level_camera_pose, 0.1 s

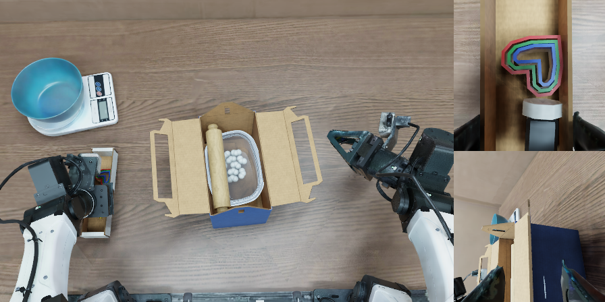R 209 709 294, -71 31 63, 43 90 4, 36. L -302 841 217, 0 91 42, 100 -1 2, 54. Camera 900, -1 93 36, 100 1 0
R552677323429531563543590504036 L425710304500591542600499502054

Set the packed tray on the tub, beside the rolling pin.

R551678323426529561539592504036 L426697307499588547600500501050
